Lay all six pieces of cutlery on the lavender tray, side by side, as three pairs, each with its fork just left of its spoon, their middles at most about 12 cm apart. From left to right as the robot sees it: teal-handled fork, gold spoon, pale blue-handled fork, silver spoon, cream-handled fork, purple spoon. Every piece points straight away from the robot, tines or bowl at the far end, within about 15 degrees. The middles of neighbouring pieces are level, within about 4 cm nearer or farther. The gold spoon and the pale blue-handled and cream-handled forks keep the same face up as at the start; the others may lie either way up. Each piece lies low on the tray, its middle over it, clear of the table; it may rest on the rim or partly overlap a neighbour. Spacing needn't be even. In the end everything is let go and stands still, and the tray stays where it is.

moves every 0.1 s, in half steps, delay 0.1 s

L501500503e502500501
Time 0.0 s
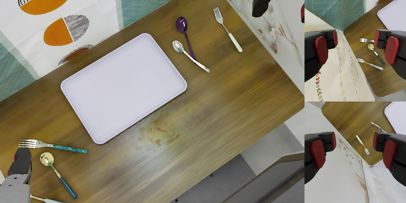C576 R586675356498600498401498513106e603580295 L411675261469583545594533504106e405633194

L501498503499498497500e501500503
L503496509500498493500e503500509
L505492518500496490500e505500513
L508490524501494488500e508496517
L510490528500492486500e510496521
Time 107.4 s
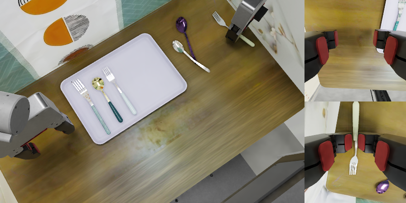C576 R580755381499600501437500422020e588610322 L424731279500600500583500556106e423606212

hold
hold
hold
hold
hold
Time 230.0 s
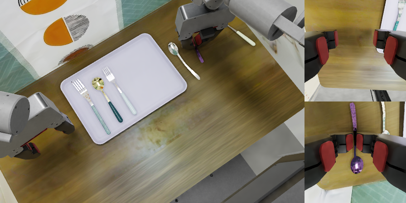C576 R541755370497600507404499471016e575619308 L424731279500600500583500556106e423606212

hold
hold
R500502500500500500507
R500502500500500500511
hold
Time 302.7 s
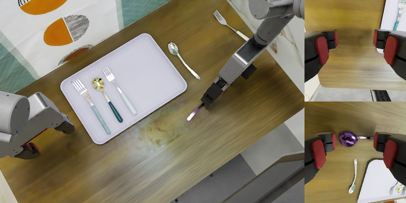C576 R559749324482597483431476432106e595588305 L424731279500600500583500556106e423606212

R481500482
R484500484
R482500483
R481500482499500502500
R481498482
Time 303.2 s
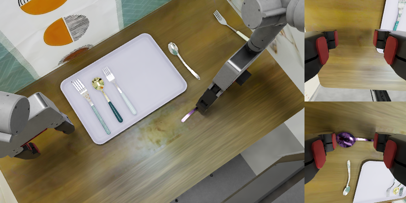C576 R554750320482597483431475432106e593589301 L424731279500600500583500556106e423606212

R481498482
R480500479497500501500
R481500482e502500504
R481498482e503498502
R479498481499500502500
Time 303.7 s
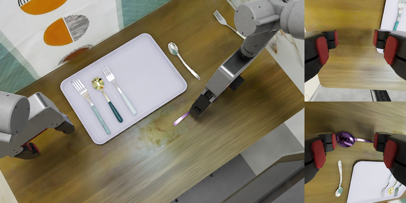C576 R549749315481597482431474432106e592589299 L424731279500600500583500556106e423606212

R481500482
R481500482499500502500
R481498482
R482498483499500502500
R490500490
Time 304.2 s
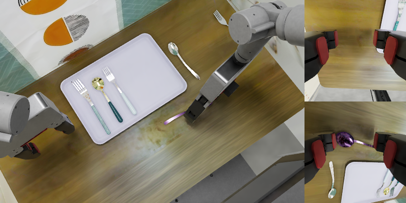C576 R544749310480596481432472432106e591589298 L424731279500600500583500556106e423606212

R490500490
R489500488
R486498488499500502500e504498505
R488498489e504498508
R490500493
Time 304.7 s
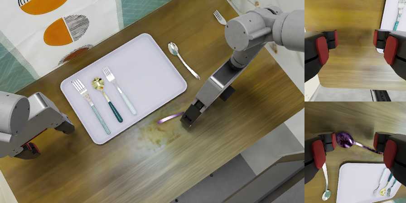C576 R541748307479596480432471432106e591589297 L424731279500600500583500556106e423606212

R491500492
R491500492499500502500
R493500493
R493500495
R495500494
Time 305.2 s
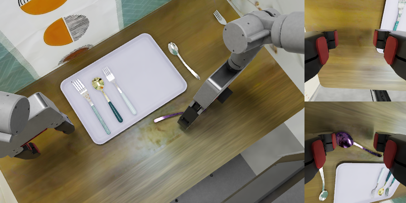C576 R539748305478595479432470433106e590589297 L424731279500600500583500556106e423606212

R493498495
R493498495
R496500495499502502500
R496500495e503500509
R498500496
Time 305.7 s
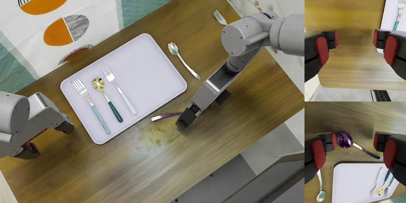C576 R537748303478595479432470433106e590589296 L424731279500600500583500556106e423606212

R498500499
R497500498
R497500498
R497500498
R497500498
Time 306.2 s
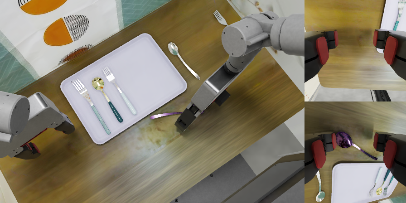C576 R537748303477595479432469433106e590589297 L424731279500600500583500556106e423606212

R495500497497500501500
R495500497
R498500496
R498500496
hold
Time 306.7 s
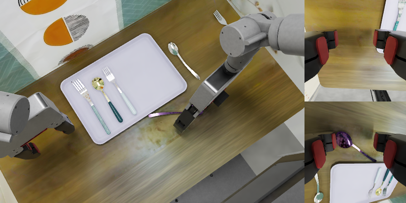C576 R536748302477595478432468434106e590589297 L424731279500600500583500556106e423606212

hold
hold
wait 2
R503488502
R508476506
R505462506
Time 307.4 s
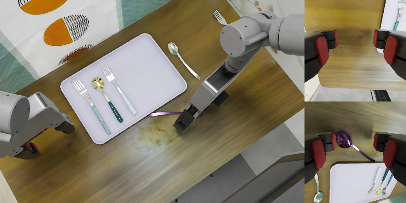C576 R536747302477595478432468434106e591589297 L424731279500600500583500556106e423606212

R504454505
R489472502499498502500
R476492500
R472498498498496503500
R472498498
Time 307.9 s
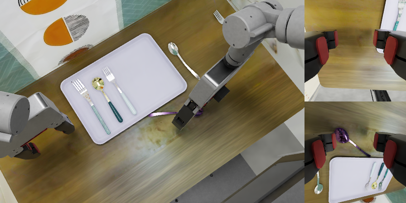C576 R533740303476594477433467433106e593586296 L424731279500600500583500556106e423606212

R479500498
R478500500499498502500
R476498500496496502500
R475498498
R478500497499498502500e487512501
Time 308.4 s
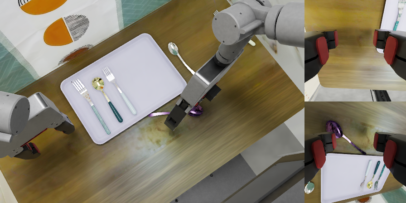C576 R527740303475593475436465432106e591589298 L424731279500600500583500556106e423606212

R480500501499498502500
R488500499
R488500499499498502500
R486500500
R486500500499498502500
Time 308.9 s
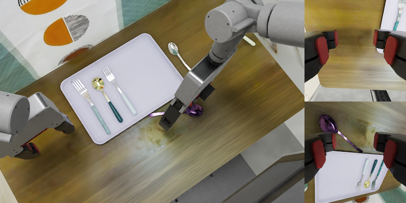C576 R522739302474593473437463432106e589591299 L424731279500600500583500556106e423606212

R486500500
R488500499
R489500498497498501500
R491500499
R493500500e492506497
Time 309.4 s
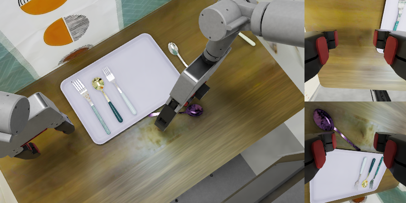C576 R519739302474592472438462431106e587593300 L424731279500600500583500556106e423606212

R493500500e493504493
R493500500
R493498500499498502500
R493498500
R496500499
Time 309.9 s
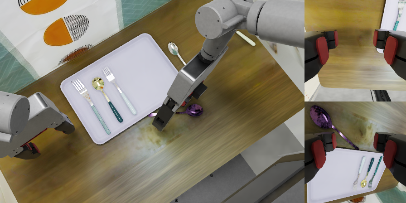C576 R517739302474592471439461431106e586594300 L424731279500600500583500556106e423606212

R497502501
R500504500
R500506500
R500506500
R500504500
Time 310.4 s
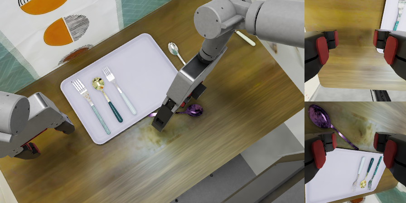C576 R517740302474592470439461431106e586595301 L424731279500600500583500556106e423606212

R500504500
R500504500
R500504500
R500506500
hold
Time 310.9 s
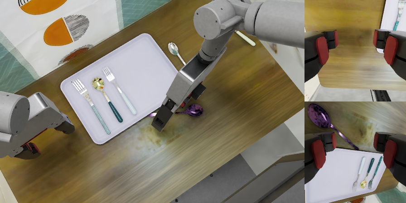C576 R517741302474592471440461431106e585596301 L424731279500600500583500556106e423606212

hold
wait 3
R500508500
R500516500
R500520500
R500518500
